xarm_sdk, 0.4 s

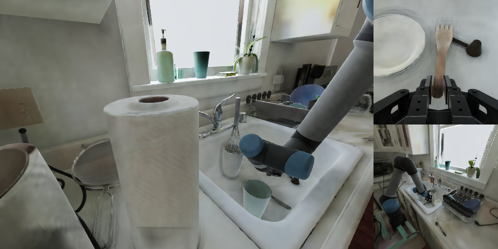R 445 2 62, 1 -69 -73, -100 -2 1, 15. Camera 210 612 521, 76 -53 -38, -58 -82 -2
arm.set_servo_cartesian([445.4, 1.8, 62.4, 179.3, -43.3, -88.4])
arm.set_gripper_position(153)

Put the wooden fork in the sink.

arm.set_servo_cartesian([449.5, 1.7, 49.2, 179.8, -43.0, -89.5])
arm.set_gripper_position(0)
